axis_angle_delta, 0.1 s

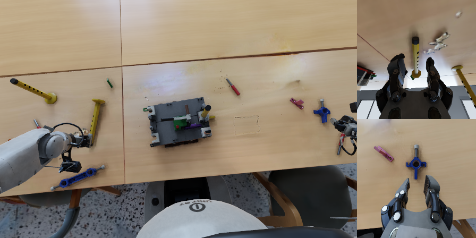R 339 -704 82, 61 -8 -79, -12 -99 1, 38. L 357 448 78, 16 -3 -99, 22 98 0, 52. Camera 238 32 909, 20 -2 -98, -9 -100 0

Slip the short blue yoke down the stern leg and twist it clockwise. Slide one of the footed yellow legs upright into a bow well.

right position: 0.1 0.1 -1.0; gripper: 4.0
left position: -0.1 0.0 -1.1; rotation: -0.01 0.40 -0.92 1.1; gripper: 5.2
